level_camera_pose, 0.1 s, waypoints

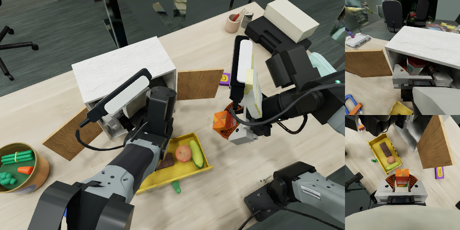R 146 514 241, -55 82 12, 21 0 98, 49. L -160 526 327, -67 32 67, 71 1 70, 63. Camera 659, 0 89 46, 100 0 0
R536628310445582512521500598049 L460631332433532567571501570063

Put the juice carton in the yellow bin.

R537628310445582512521500598044 L460632332434532568571500570086
